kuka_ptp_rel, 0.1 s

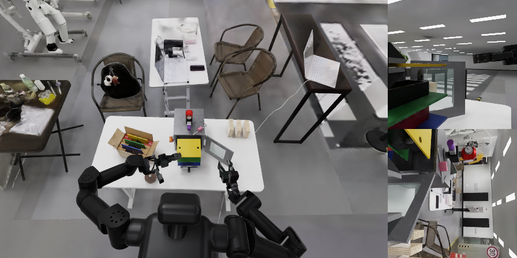R joints 18 -61 18 -130 -45 -5 -29, 438 -220 229, 96 24 -11, 25 -97 0, 44. L joints -66 56 -95 -95 -31 -20 28, 469 56 210, 41 -91 -1, 0 1 -100, 5. Camera -106 -48 1380, 56 2 -83, 6 -100 2

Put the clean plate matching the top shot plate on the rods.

R: GRIP(45.3)
L: PTP_REL {A1 0.15, A2 -0.24, A3 -0.18, A4 0.46, A5 -0.23, A6 0.04, A7 0.46}
L: GRIP(0.0)
